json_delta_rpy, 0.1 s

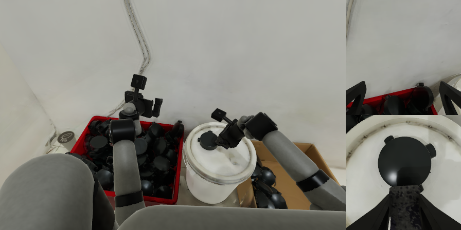R 496 -130 387, 28 34 -90, 78 -62 1, 34. L 580 161 527, 89 -33 -32, -35 -94 1, 89. Base. Camera 66 62 951, 71 1 -70, 3 -100 1

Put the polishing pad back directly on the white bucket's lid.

{"right": {"position": {"x": -6.9, "y": -4.8, "z": -1.7}, "rotation": {"roll": 0.5, "pitch": -0.1, "yaw": -2.0}, "grip": 0.31}, "left": {"grip": 1.00}}
